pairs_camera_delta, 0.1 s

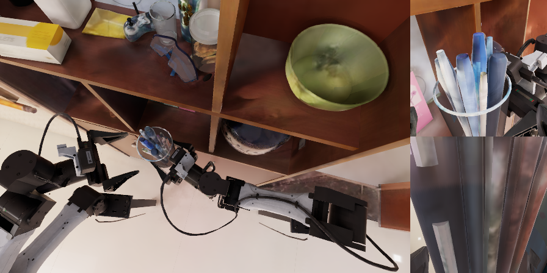R -123 51 601, -82 -54 19, 57 -79 24, 82. L -189 41 493, 92 -31 23, 36 90 -24, 97. Camera 781, 0 -30 -95

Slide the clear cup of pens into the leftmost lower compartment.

R: grip=-17 | L: position x=+21 y=-12 z=+30 rotation rx=-3.0 ry=-1.5 rz=-3.3 grip=+1
